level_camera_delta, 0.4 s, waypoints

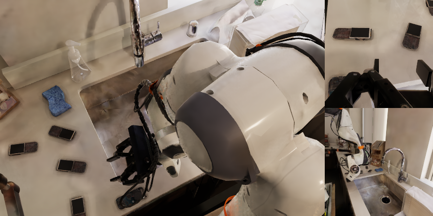R -154 907 294, -84 52 -18, -24 -4 97, 60. Camera 961, 0 87 49, 100 0 0

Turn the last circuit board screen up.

R579514443496476495501
